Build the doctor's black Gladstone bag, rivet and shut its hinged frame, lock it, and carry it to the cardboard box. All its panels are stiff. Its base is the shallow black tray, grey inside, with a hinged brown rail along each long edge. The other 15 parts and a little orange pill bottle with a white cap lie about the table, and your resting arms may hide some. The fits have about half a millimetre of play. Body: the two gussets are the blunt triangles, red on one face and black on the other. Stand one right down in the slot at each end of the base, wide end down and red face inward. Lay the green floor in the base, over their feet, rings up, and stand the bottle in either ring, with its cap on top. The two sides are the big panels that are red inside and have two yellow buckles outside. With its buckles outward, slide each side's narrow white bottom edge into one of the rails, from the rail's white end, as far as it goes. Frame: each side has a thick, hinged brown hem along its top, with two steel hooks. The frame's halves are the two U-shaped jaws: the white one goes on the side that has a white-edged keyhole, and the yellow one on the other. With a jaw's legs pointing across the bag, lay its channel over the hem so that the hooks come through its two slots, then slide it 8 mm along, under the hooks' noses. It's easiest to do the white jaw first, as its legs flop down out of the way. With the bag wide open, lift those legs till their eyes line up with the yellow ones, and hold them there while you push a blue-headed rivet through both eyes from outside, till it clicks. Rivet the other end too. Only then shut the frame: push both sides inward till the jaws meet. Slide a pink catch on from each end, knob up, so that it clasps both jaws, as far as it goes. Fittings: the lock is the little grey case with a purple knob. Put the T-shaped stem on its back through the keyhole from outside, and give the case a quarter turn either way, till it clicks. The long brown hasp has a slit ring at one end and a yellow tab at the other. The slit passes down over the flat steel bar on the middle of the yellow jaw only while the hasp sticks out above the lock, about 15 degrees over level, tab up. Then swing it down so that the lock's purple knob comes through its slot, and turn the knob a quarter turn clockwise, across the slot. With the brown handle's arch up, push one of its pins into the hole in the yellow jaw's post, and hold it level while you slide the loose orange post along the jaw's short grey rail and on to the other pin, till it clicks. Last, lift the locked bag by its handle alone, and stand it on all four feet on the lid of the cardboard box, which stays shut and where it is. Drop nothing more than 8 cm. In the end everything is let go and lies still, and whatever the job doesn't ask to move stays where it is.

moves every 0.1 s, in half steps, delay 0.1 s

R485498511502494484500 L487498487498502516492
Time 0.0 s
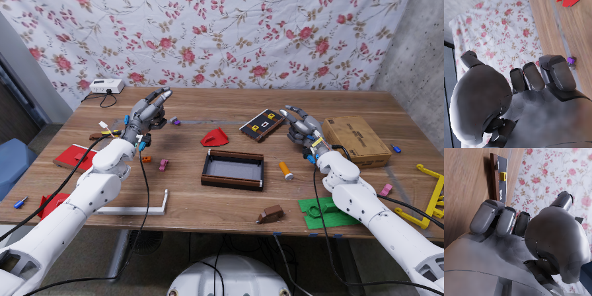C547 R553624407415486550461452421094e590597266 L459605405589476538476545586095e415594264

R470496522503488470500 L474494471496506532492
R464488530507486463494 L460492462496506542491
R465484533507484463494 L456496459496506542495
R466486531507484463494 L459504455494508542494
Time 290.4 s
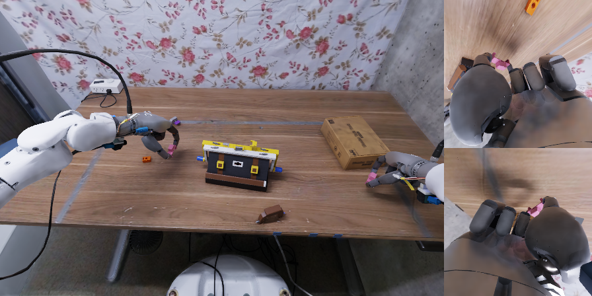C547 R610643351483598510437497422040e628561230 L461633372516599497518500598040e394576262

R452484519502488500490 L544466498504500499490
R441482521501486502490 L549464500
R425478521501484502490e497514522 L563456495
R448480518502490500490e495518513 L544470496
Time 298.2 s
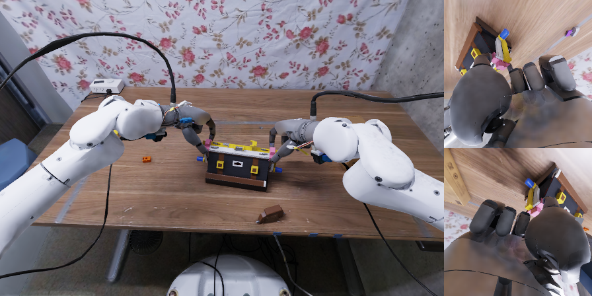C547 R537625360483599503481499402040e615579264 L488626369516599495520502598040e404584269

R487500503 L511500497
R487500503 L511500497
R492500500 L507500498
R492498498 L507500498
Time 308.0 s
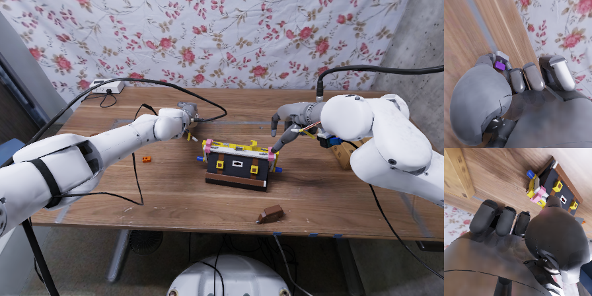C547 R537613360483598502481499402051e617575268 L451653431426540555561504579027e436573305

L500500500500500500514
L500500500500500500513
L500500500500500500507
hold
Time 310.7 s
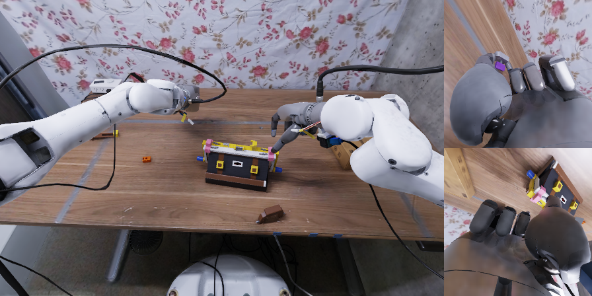C547 R537613360483598502481499402051e617575268 L457628422435546560570507571028e416566302

L537434439493520496490
L532452446493518496490
L529464447493516496490
L518476469496510499490
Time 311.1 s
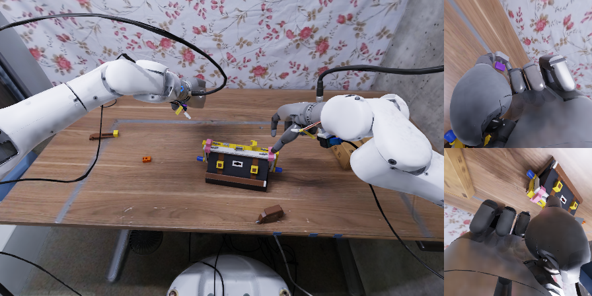C547 R537613360483598502481499402051e617575268 L466617410445552566580509560028e408561299

L520478468496512499490e481480495
L528480453493516496490e479478493
L536476443491518496490
L520484468494510499490
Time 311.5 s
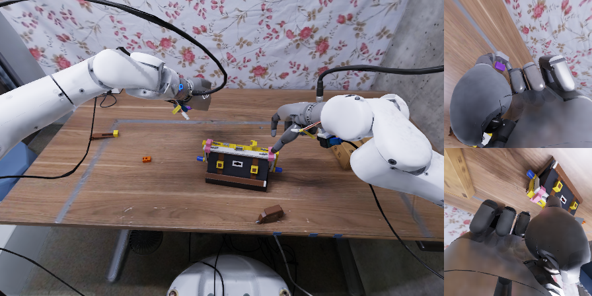C547 R537613360483598502481499402051e617575268 L472613401453556568586510551028e404558297

L522484468496512499490
L532484454495516497490
L541482440491520496490
L523486464495512497490
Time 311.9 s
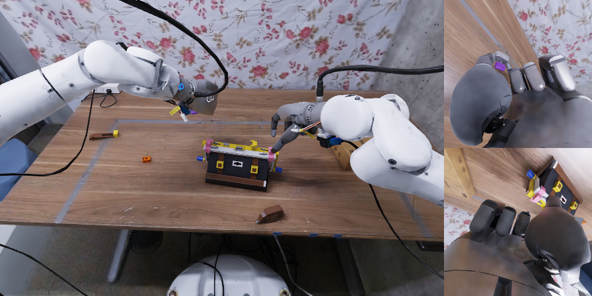C547 R537613360483598502481499402051e617575268 L478611392461561569591511541028e402556296

L522486468495512497490
L532488454493516496490
L543488440491520496490
L525490465494512499490
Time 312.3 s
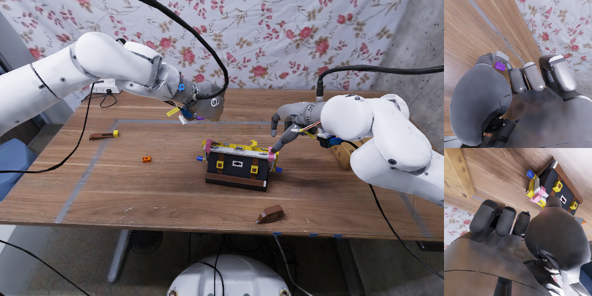C547 R537613360483598502481499402051e617575268 L484609382470565569595511530028e400554296

L524492467494512499490
L534494455493516496490
L546494439491520494490
L528496461495512497490
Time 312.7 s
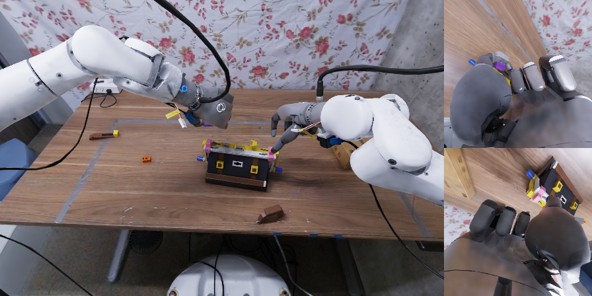C547 R537613360483598502481499402051e617575268 L492608372480570568598510518028e400553296

L525502463494512499490
L534508453493516496490
L546510439491520496490
L530508460495512497490
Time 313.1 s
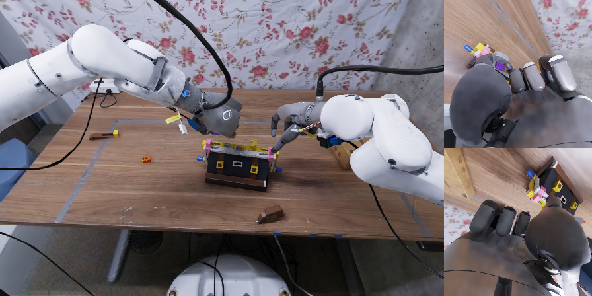C547 R537613360483598502481499402051e617575268 L496608365487573567599509509028e400554296

L528524461493512496490
L531538456493514496490
L538548445490516498490
L526532461492510498490
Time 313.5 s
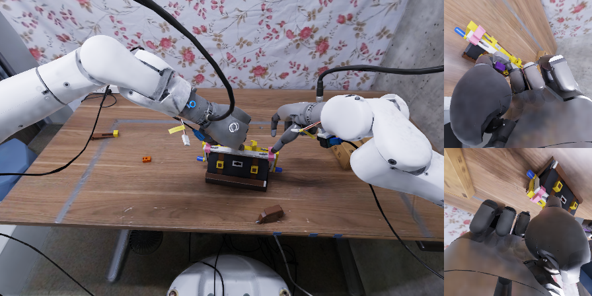C547 R537613360483598502481499402051e617575268 L503614356495576564600507498028e402556296

L522536470494508499490
L518544478496508499490
L520552470494508499490
L516544475494506499490
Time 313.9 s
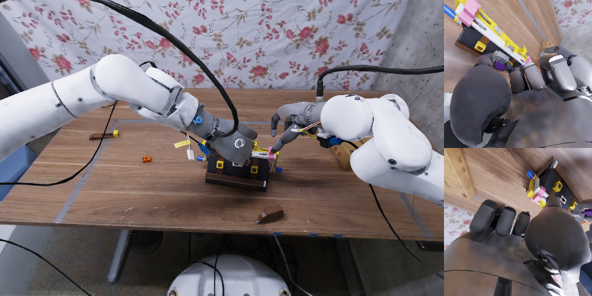C547 R537613360483598502481499402051e617575268 L507621351499578562600507493028e403559296

L513532480495504497490
L510526494
L507522504498502500490
L506518508
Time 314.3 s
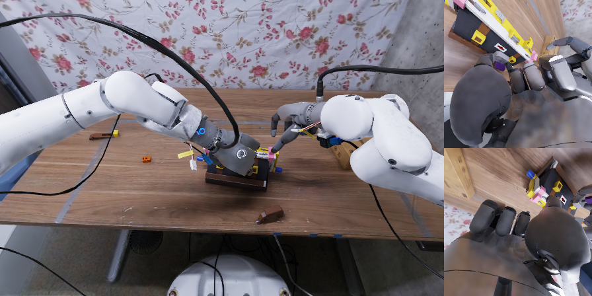C547 R537613360483598502481499402051e617575268 L508626350502579561599505491028e404561295

L509514506
L506512510
L506512510
L506512510498502500490
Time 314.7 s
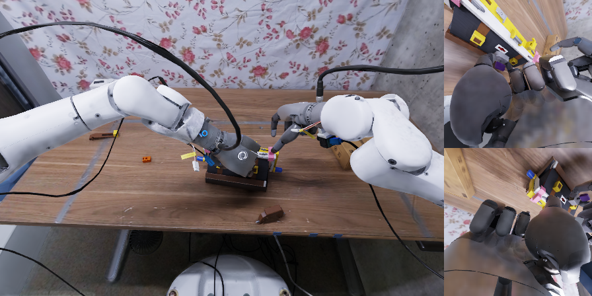C547 R537613360483598502481499402051e617575268 L509629351502579561599506490028e406562296

L505506505
L503502503
hold
hold
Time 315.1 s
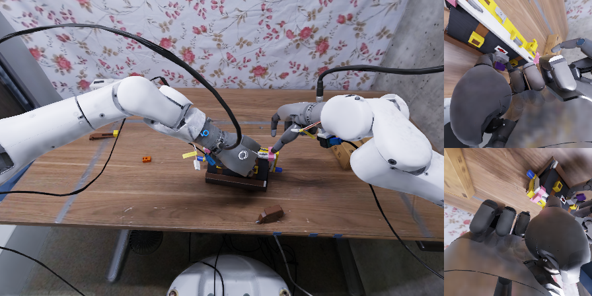C547 R537613360483598502481499402051e617575268 L510630352502580560599506489028e407563297

hold
hold
L499504504501498502490
L498508508501496506490
L499506504
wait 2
